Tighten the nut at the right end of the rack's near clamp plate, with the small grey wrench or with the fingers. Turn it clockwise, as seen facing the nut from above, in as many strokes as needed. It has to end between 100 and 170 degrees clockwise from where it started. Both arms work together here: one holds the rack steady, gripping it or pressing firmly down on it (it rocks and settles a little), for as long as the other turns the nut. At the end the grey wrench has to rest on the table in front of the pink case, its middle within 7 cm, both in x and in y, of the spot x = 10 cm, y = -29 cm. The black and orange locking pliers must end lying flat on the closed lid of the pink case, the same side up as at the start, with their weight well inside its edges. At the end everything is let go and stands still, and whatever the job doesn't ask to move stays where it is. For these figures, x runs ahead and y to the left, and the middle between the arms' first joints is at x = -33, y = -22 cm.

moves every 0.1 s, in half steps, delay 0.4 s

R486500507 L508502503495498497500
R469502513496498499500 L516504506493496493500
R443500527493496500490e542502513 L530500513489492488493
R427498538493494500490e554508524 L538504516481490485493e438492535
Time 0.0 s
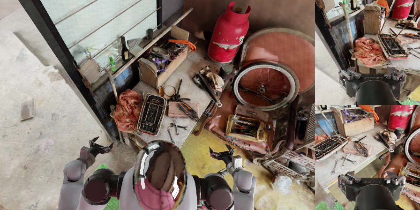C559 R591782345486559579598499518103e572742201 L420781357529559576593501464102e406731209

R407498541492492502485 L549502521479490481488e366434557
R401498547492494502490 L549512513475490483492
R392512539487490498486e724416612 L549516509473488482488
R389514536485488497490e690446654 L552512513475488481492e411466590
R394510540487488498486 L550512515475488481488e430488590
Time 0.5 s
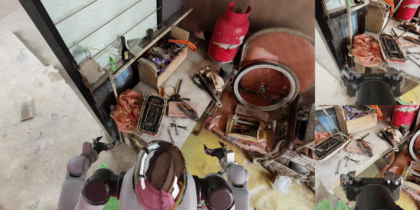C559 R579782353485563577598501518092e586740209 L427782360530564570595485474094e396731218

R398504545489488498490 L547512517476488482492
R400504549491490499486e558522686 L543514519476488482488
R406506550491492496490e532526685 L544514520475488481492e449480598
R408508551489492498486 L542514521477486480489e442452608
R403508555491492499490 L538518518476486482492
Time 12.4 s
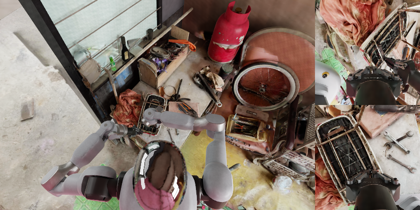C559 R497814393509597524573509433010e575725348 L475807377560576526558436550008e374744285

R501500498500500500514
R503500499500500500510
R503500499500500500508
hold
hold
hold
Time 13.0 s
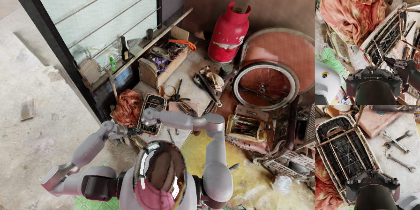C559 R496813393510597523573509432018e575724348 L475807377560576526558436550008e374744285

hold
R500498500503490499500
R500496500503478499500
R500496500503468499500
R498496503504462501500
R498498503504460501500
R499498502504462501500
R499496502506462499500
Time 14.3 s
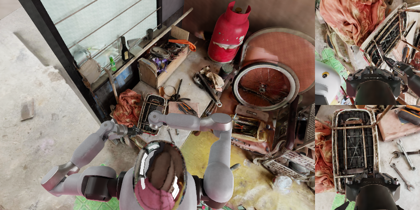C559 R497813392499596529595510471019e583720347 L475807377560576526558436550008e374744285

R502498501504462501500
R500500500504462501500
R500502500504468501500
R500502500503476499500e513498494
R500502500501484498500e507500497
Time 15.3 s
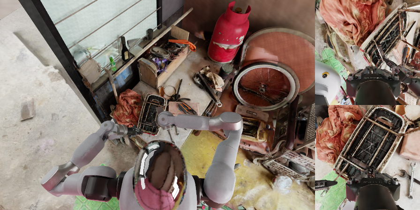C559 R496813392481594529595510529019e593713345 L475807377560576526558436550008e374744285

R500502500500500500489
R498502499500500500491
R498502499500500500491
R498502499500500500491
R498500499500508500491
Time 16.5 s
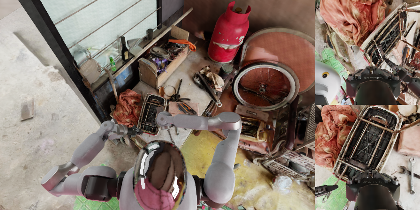C559 R496814392486594531599511512010e591715346 L475807377560576526558436550008e374744285

R500502500496542499491
R500500500496540499491
R501502498494540501491
R503502499494540501491
R503500499496540499491
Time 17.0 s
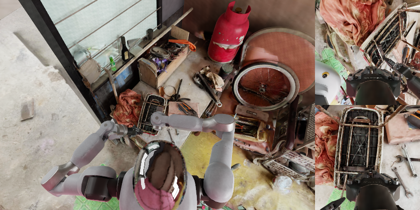C559 R496814392496595531597511479010e585721346 L475807377560576526558436550008e374744285

R503500499496542499491e469498510
R503500499496542499491e471494512
R503500499494540498491
R503500499494540498491
R504500498496540499491
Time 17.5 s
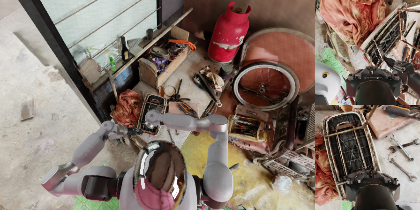C559 R496814393506596526581510442010e577724348 L475807377560576526558436550008e374744285

R504500498496534499491
R504500498496528499491
R504500498497516501491
hold
hold
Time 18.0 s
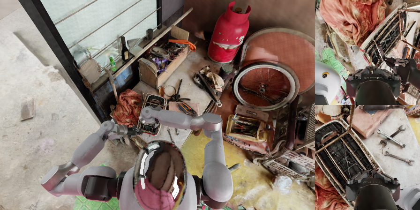C559 R496814393514597520559508420010e571725349 L475807377560576526558436550008e374744285

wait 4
R503500499498500499514
R501500498498500499510
R501500498498500499508
R498500503
R496500502
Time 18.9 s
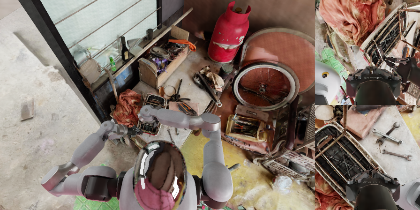C559 R497813393515597517551507414011e569725349 L475807377560576526558436550008e374744285

R496500502
R499486502
R501474503
R501452498504488501507 L500500500500500500529
R502440494507476500506 L500500500500500500529
R503440481506468499511 L489486495500500500526
R507446471506468499508 L478472490500500500509
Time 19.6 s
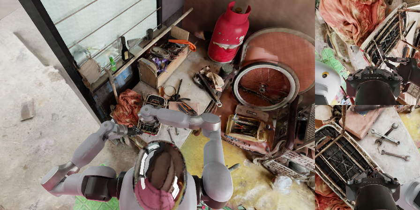C559 R498812392516597516551505414018e571723350 L475807377560576526558436550008e374743285

R508458467506472499511 L472460488500500500507
R504470469506478499508 L477458484501500498505
R502478472503482499505 L478464486
R502482479503484499500e515468503 L485470487
R502484487503488499500e511468505 L488476489e492486487
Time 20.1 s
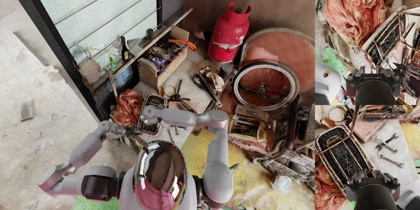C559 R500801388513596523567508426030e577716350 L472804376560576526558437551038e372740284

R501486491503492499500 L491480492e496494488
R498490492502494501500 L496484492
R497494491502494501500 L497486493
R497494493502494501500 L494488494
R496492495503494499500 L497488493
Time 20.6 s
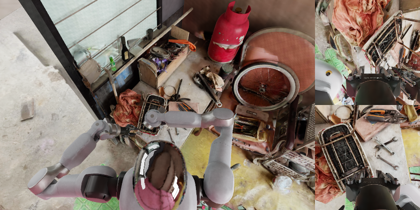C559 R502796382511596526576508436036e582711350 L466797374560576527558436551041e367732280

R497492498503494499500e502482504 L499486494
R496492495502494501500 L499486494e500502493
R495494497 L499492497e504508493
R494496498 L505496496
R494496501 L505498496
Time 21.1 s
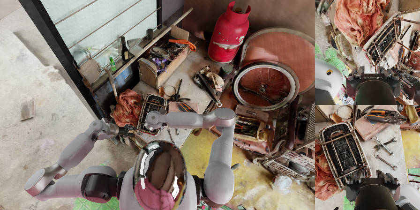C559 R503796381511596527578508438036e584710350 L464794373559576527558436551041e366730279

R494496501 L505498496
R494496501 L504498498
R494496501 L505498496
R496496499 L504498498
R496498499
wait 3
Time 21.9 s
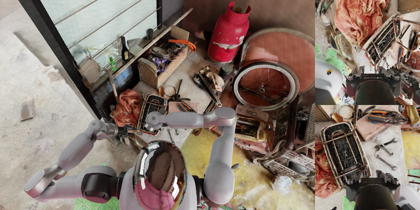C559 R503795380510596527579509440036e584708350 L464793372560576527558436551041e366730278

hold
hold
hold
hold
hold
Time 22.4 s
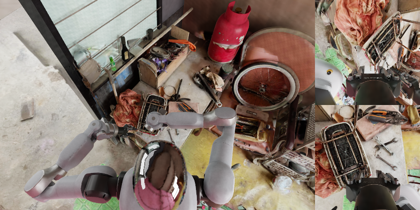C559 R502795380510596528579509440036e584708350 L464793372560575527558436551041e366731278

hold
hold
hold
hold
hold
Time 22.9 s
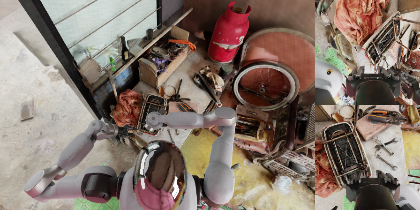C559 R502795380510596528579509440036e584708350 L464793372560575527558436551041e366731278

hold
hold
hold
hold
hold
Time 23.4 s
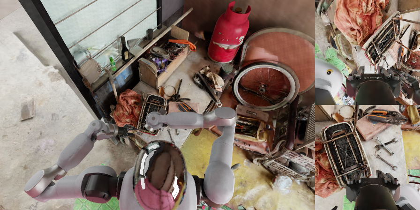C559 R502795380510596528579509440036e584708350 L464793372560575527558436551041e366731278

done
